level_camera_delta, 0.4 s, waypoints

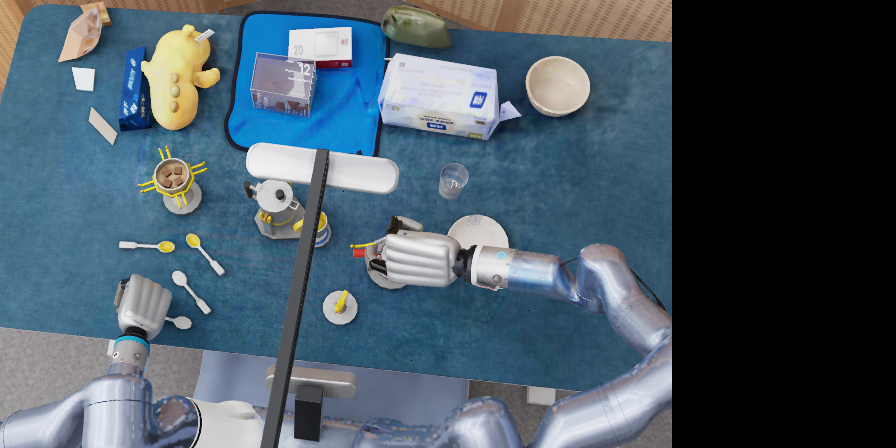R 110 1233 391, -3 93 37, -99 0 -10, 99, tips -21 70 138, -27 161 137, -27 82 75, -44 82 67, -61 88 57. L -347 1497 342, 12 99 -4, 28 0 96, 12, tips 28 97 107, 58 116 132, 54 83 87, 90 89 99, 80 91 59. Camera 1505, 0 95 32, 100 0 0

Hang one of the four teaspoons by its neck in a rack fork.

R500500500500500500505t500500500i500500500 L500486501500500500488t500500500m500500500
